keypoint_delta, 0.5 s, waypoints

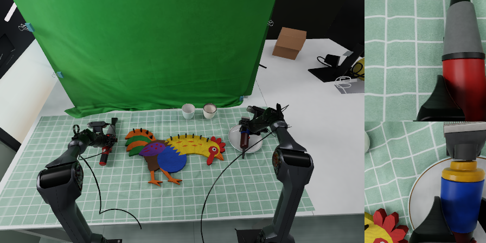R 330 807 572, -21 93 31, 95 27 -17, 44. L -380 829 517, 5 89 46, 100 -7 1, 48. Camera 859, 0 79 62, 100 0 0

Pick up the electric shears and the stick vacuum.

R500486506542512493458488508 L499487506455502499544496500
